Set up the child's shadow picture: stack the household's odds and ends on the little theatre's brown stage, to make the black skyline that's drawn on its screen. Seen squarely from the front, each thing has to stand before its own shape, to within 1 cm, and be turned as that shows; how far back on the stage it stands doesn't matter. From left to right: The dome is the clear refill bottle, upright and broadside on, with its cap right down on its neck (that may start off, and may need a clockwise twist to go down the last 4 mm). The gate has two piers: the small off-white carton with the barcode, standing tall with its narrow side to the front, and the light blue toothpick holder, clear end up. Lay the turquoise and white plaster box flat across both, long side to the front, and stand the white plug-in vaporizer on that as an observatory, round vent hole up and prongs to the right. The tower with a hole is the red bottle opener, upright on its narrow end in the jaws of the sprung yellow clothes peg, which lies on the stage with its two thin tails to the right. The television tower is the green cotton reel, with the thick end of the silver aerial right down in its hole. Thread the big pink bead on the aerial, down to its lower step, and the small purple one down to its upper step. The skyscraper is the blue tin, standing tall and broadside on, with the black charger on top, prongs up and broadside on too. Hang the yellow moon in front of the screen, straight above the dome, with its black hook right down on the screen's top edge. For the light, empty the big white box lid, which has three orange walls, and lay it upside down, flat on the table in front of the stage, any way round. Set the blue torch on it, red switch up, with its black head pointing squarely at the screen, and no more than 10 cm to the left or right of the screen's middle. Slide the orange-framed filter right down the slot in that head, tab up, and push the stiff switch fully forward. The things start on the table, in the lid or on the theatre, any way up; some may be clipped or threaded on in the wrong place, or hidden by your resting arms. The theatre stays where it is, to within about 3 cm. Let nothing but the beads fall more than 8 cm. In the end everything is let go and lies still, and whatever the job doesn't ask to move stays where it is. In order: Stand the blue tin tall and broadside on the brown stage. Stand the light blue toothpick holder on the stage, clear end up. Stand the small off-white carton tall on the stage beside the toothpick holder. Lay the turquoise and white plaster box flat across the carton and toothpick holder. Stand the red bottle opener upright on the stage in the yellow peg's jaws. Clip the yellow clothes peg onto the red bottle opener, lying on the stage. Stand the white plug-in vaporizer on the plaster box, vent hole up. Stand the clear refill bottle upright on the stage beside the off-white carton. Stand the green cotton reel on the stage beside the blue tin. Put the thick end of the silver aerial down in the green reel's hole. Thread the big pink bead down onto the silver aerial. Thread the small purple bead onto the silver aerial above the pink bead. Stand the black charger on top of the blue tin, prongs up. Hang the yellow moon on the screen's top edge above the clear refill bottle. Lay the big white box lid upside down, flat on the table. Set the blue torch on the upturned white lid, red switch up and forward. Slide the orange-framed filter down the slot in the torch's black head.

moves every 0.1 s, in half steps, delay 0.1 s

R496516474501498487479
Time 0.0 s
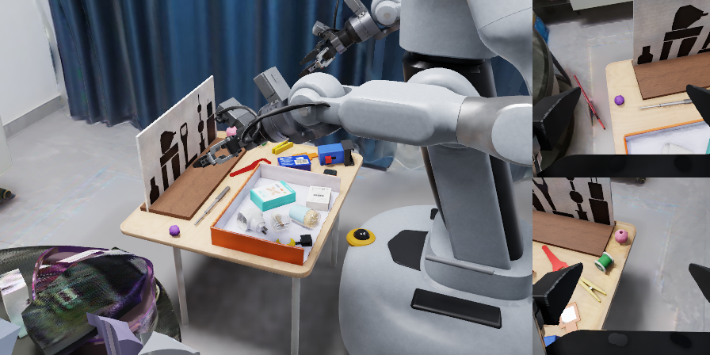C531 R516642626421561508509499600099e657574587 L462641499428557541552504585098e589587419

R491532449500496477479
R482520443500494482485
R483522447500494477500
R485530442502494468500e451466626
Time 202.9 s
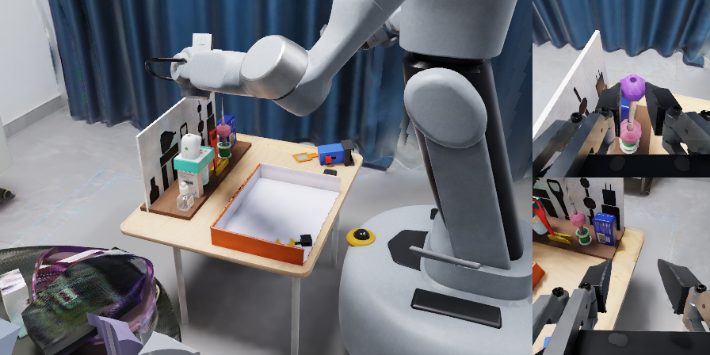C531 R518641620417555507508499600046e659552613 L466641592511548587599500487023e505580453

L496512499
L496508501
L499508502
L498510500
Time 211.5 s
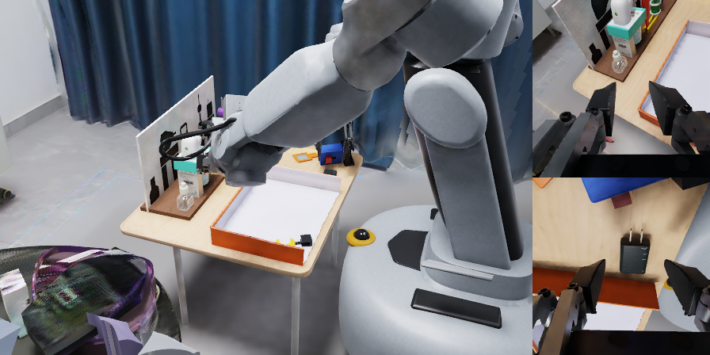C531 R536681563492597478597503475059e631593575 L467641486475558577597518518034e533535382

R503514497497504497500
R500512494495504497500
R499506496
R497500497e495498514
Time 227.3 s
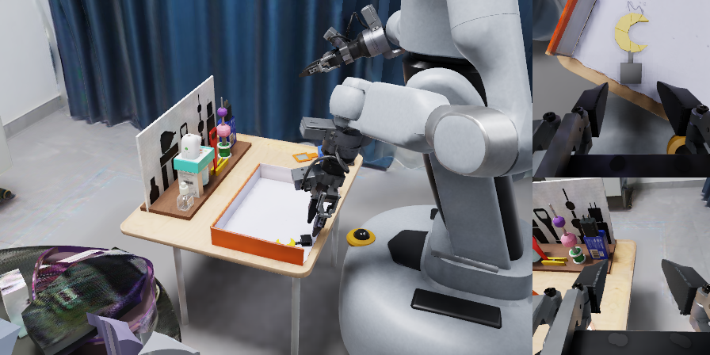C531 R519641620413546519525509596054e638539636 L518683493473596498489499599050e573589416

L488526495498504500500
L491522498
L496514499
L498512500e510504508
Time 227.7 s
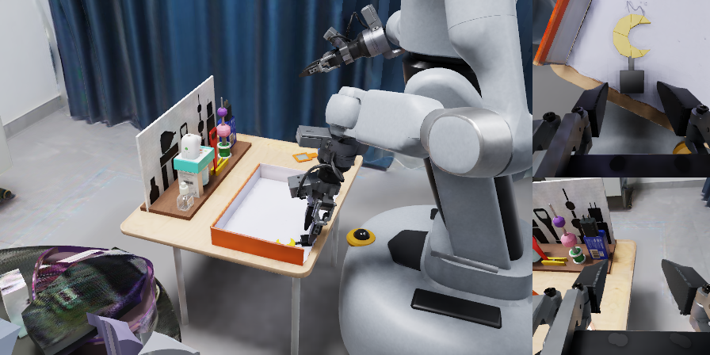C531 R519641620413546519525509596054e638539636 L516688493473596498491500600050e571590417

L496512501e511504510
L500516498
L499510496
L498508499
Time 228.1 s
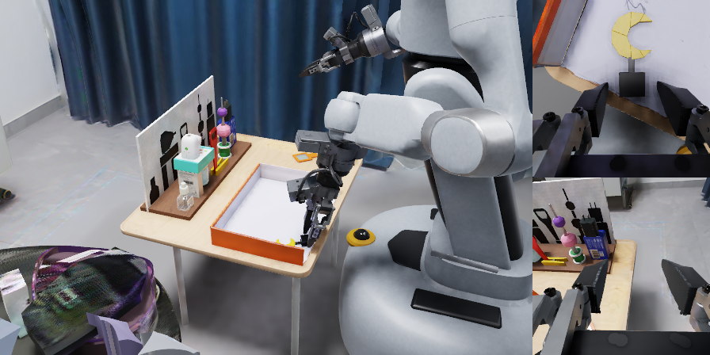C531 R519641620413546519525509596054e638539636 L516690493473596498491500600050e572591418

L496508501
L496506501500500500492
L498502500500500500492
L498500500500500502484
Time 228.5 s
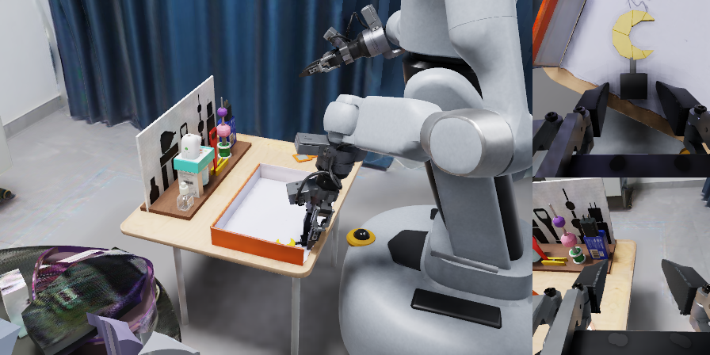C531 R519641620413546519525509596054e638539636 L515691493473596497491500600046e572591418

L498500500500500500484
L502502500500500500484
L500500500500500500484
L500500500500500500484
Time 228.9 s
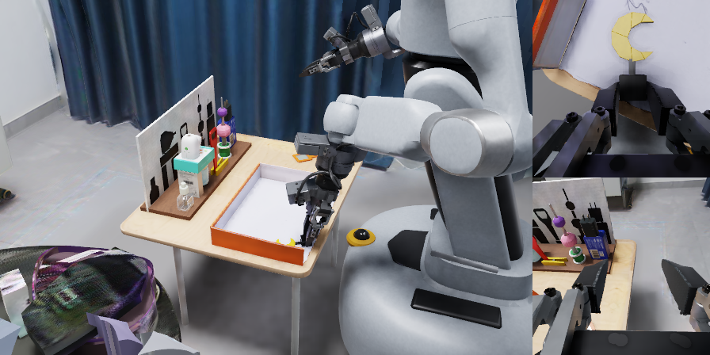C531 R519641620413546519525509596054e638539636 L515691493473596498491500600026e572591418

L502502500500500500485
L502502500500500500492
L502500500500500500492
L502500500500500500492
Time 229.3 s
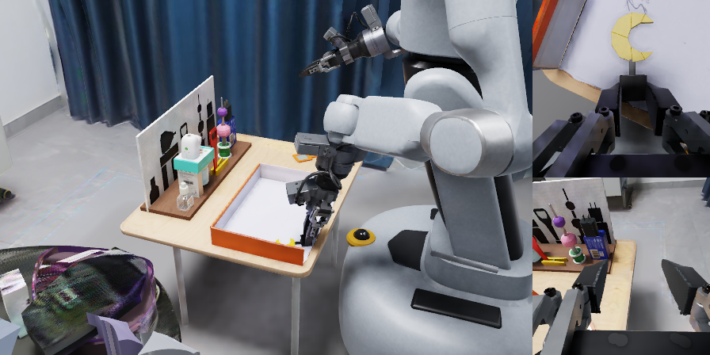C531 R519641620413546519525509596054e638539636 L515691493472596498491500600023e572591418

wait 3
R493496471491498498492 L500488500
R485492442483494498492 L500474502
R479486431482492500484 L499468504502502500490
R480488437479492499484 L492454518506508500490
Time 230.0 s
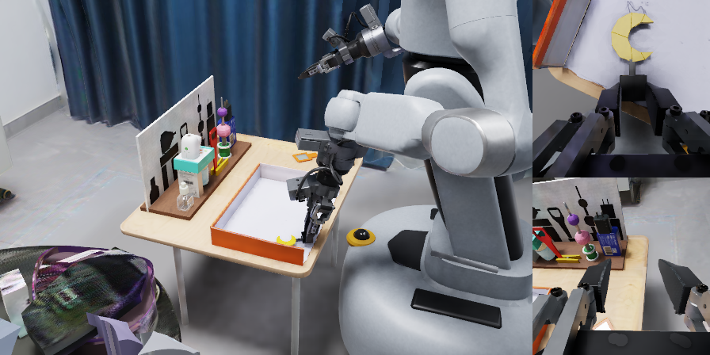C531 R517641613414549513523516596046e638539636 L515688493473596498491500600023e572590417

R480490437477492498484 L484442529509514504490
R483488449479492499487 L484442535511512503490
R484488452479492499492 L483446539511514503490e493494489
R484490454479492497500 L478444545514518505490e484494487
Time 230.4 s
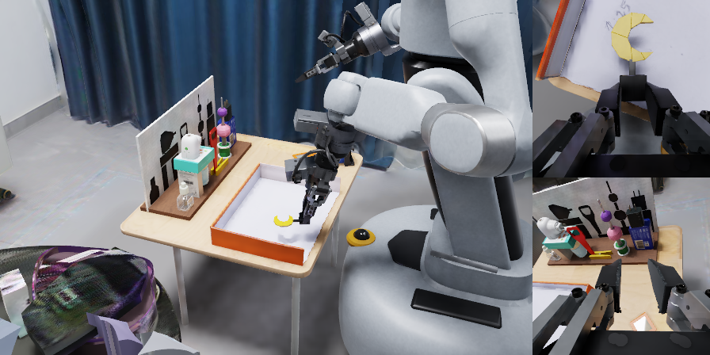C531 R514640600414552499517531593026e637540636 L514678498472596506500494600023e570588414

R483488455479492499500 L474442546516520506490
R482488453479492499500e502514493 L477444547516520506490
R484492451477492498500e502518491 L480444550516522506490
R487492458479494499500 L482452544514520505490e447484478
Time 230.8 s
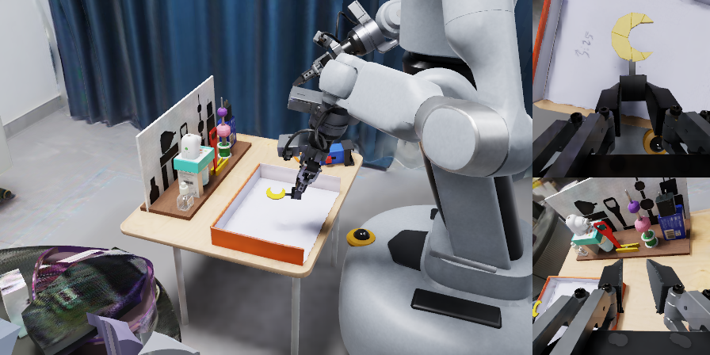C531 R511638589416552485512546588024e637542635 L510667507470593520515484597023e566586411

R488494460481494499500 L480452544514518505490e439482478
R485494456479492497500 L477448549516522506490
R484492463481492499500 L483452546516520504490
R483492465482494500500 L483454541513518503490
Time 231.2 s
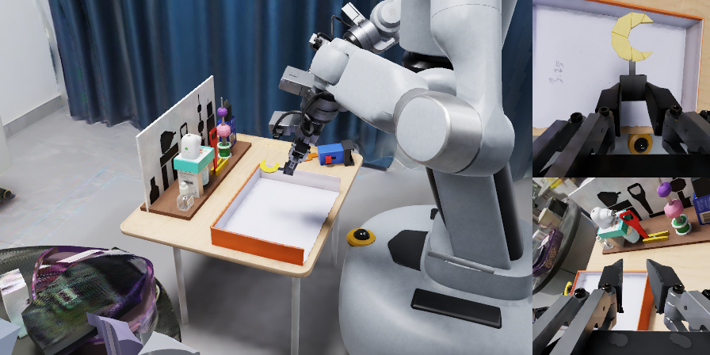C531 R510637579418550472508559580024e636545634 L506658517471589535530474592023e555583407

R484494461479494499500 L479450547514518505490e434480490
R484496459479492497500 L473446548514518507490e423474488
R484496461481492497500 L477448547512518505490
R484496459481494499500 L482448550511516503490
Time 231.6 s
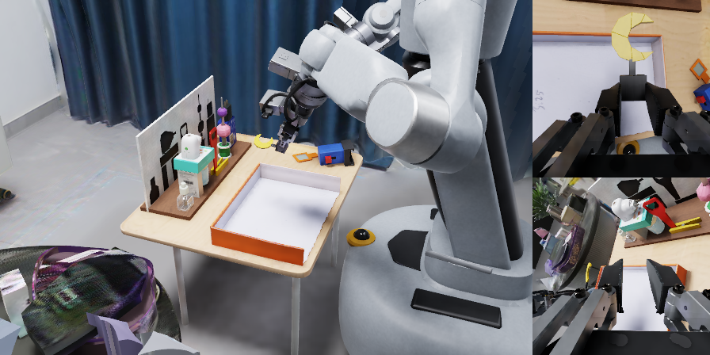C531 R507636569421546459505571571024e635550632 L502648526474585546543467584023e544579405

R484496454479492499500 L480446550511516503490e440486509
R489500474487496499500 L483464531507508502490e442478500
R484500469485496498500e493532481 L489488507
R481498449479492497500
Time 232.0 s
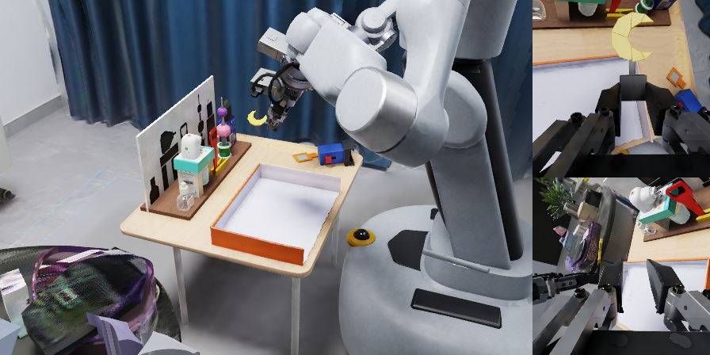C531 R505635562423542451503578563024e633555631 L499639533476581553550463578023e535577406

R478494454481494499500 Le474482494
R478500468487496499500 Le468478494
R481504472489496499500 L496498501
R484504475491498498500
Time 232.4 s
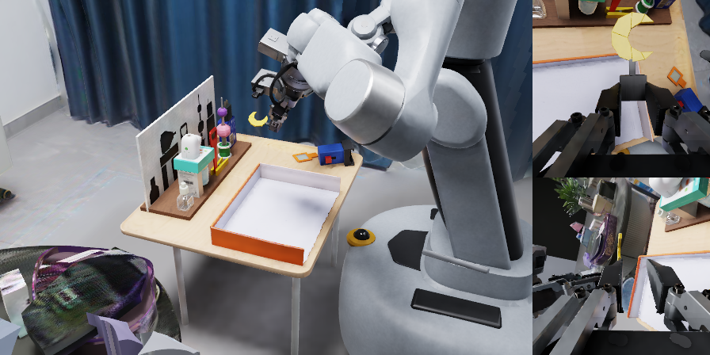C531 R501634551427536441501586551024e629563626 L499640533477581553550463579023e531574406

R487504481494498500500
R489502482494498500500 Le479486497
R491502488496498499500 Le474482496
R491502490496498499500
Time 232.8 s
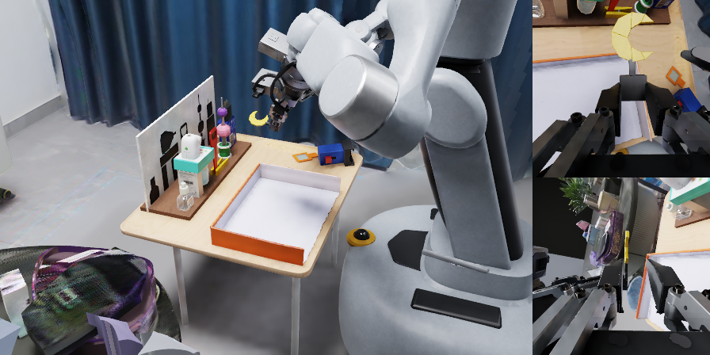C531 R499635547428533439501588547024e627567624 L499640534477581553550463578023e529573405

R491502490496498499500
R491502488496500499500
R493502489496500499500
R497502495 Le487490497
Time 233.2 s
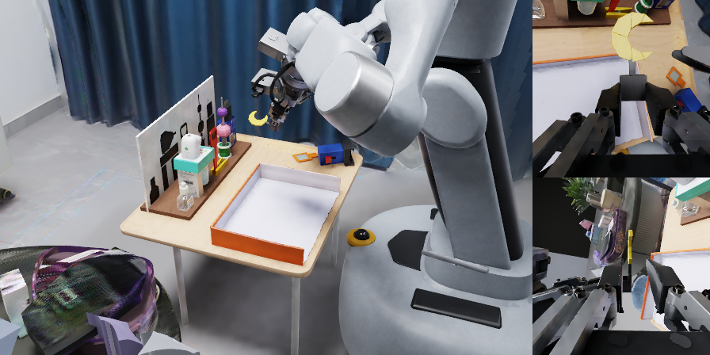C531 R497635545429531437501590544024e625569623 L499640534477581553550463578023e527572405

Le487490497
hold
hold
hold
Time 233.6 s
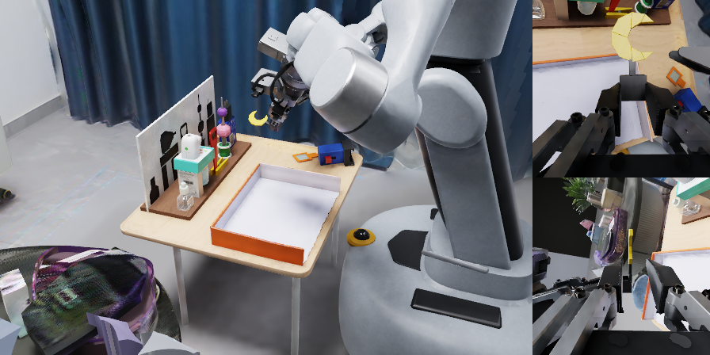C531 R497635544429531437501590543024e624570622 L499640534477581553550463578023e526571405

hold
R483506482498498500500
R468510469
R466510469498500500500
R480510484
R484510487
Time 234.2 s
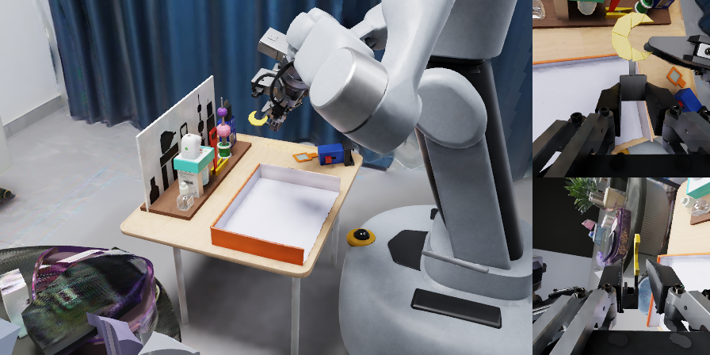C531 R491636539430530435500591542024e620575619 L499640534477581553550463578023e526571405

R484510487
R484508487
R489508490
R493506496
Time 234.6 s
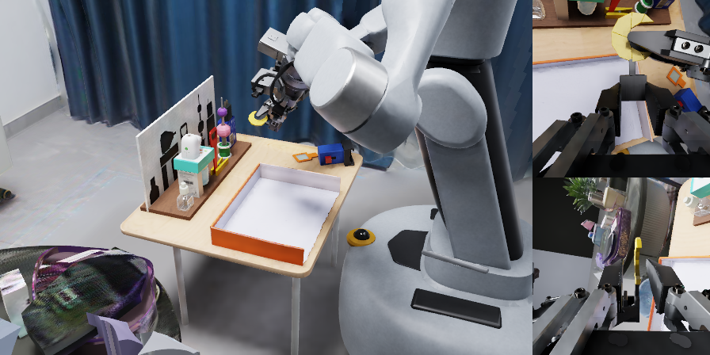C531 R488638536430530436500591542024e618577617 L499640534477581553550463578023e526571405

R493506496
R492506494
R492506494
R495506495
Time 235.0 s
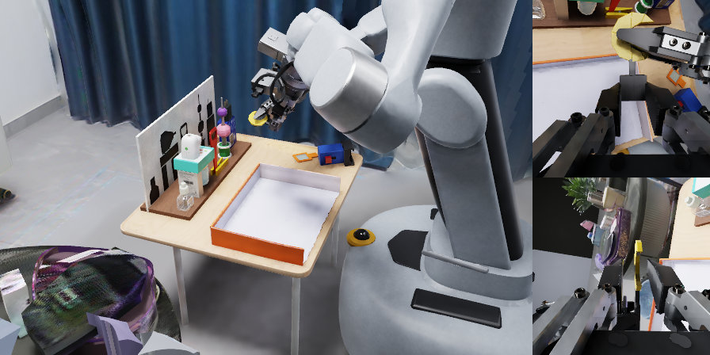C531 R487638535430530436500591542024e616579616 L499640534477581553550463578023e526571405

R495506497
R497504497500498500492
R498502500500500500492
R499502502500500500486
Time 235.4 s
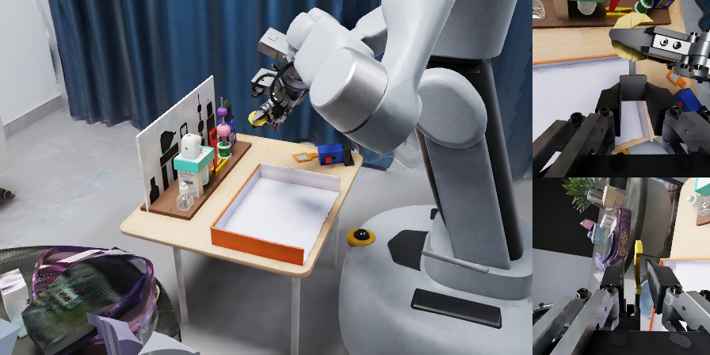C531 R486639534430530435500591541020e615579615 L499640534477581553550463578023e526571405

R500502500500500500488
R500500500500500500490
R500500500500500500493
hold
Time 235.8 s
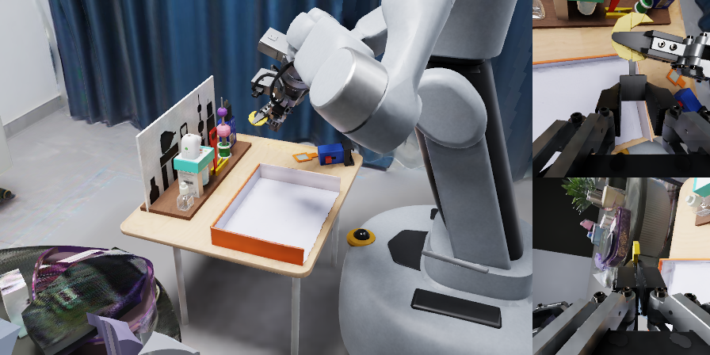C531 R486639534430530435500591541004e615579615 L499640534477581553550463578023e526571405

hold
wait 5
L500500500500500500518
L500500500500500500518
L500500500500500500514
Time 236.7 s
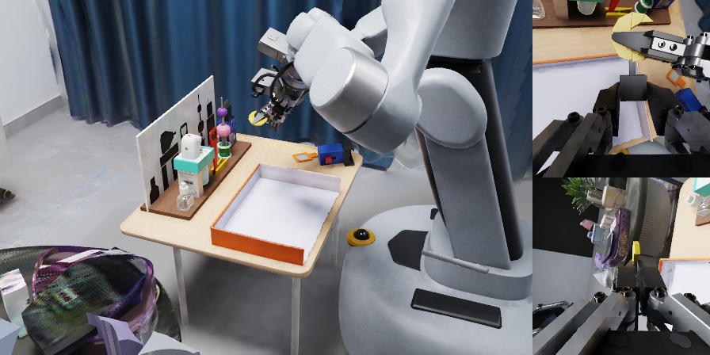C531 R486639534430530435500591541004e615579615 L499640534477581553550463578031e526571405

hold
hold
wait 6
L500482492
L500466484
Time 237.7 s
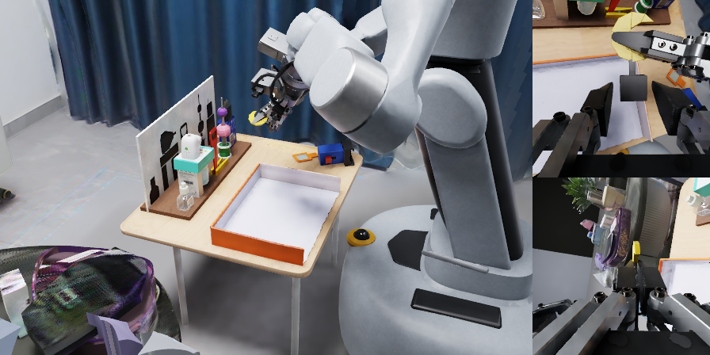C531 R486639534430530435500591541004e615579615 L499639533477582553550463578040e526570404

L499456486509494496500
L499458488518488489500
L500472485521482484495
L500480485524480482495
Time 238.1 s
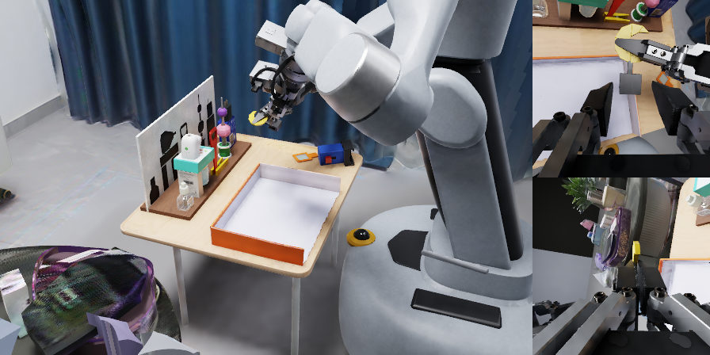C531 R486639534430530435500591541004e616579615 L499632530478578558542454578040e528564398

R500502502490510494497 L504486484524480480500
R501504504478518487497 L501490481522480482500
R506508500473520484497 L504492484522480482500
R503508503473520484497 L503498481522480480500
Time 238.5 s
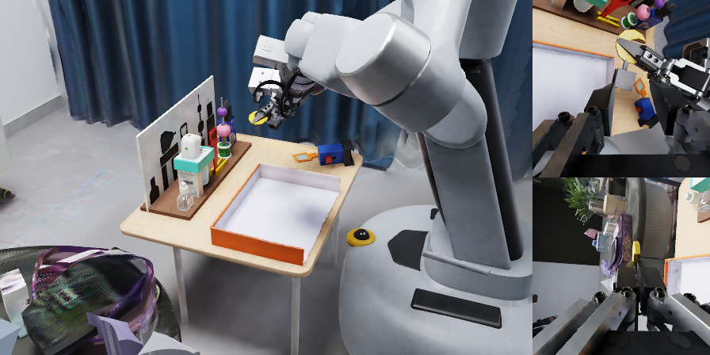C531 R486639534426527438509595531004e618581612 L500628528479569569522435572036e532556390

R503510503473522484497 L502498483524480482500
R503508503475522484497 L501502479522480482500
R506508500475520484497 L505504480522480480500
R502504501473520484497 L503504481522478480500
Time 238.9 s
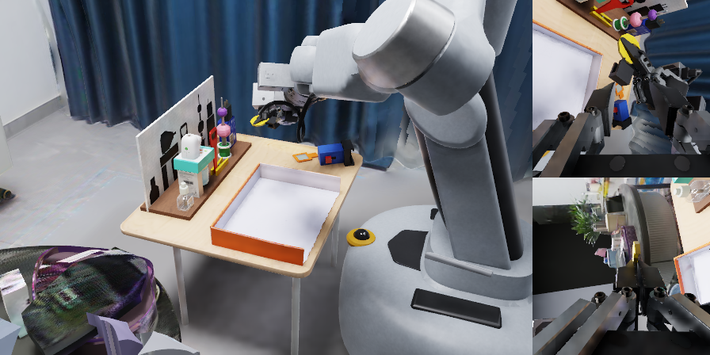C531 R486640534420525445523597510004e623583607 L501627525478559578502421561036e536549385

R503506503473520484497 L503506479522480480500
R503506503473522484497 L503508479522480482500
R505508503473522484497e531512459 L497514488522478482500
R506506500476518485497 L498518500520482483500
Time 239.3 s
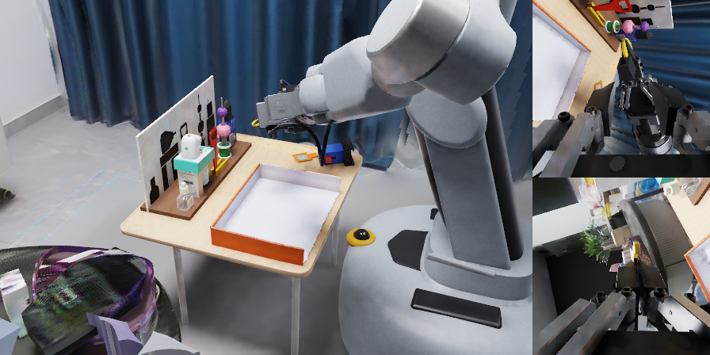C531 R487641535415524453534593486004e627585602 L501627522473548583481412544036e539546383

R502504501485512491497 L497512503512488489500
R500502502495504497497 L497508503508490492500
L494504510512490491500
L495508512514490490500
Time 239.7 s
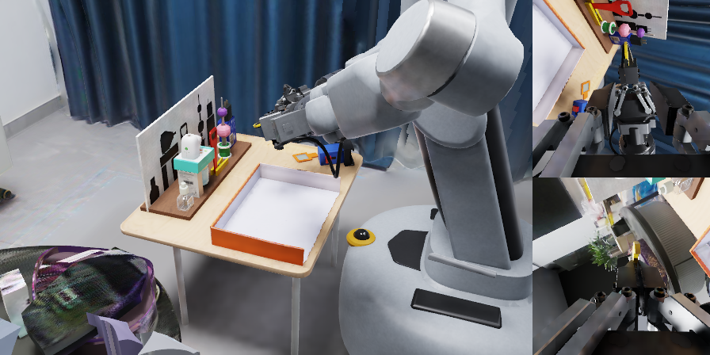C531 R487641535413524456537589475004e630586597 L501629523469542585469411533036e542550384

L494508508510490491500
L497504503505494495500
hold
hold
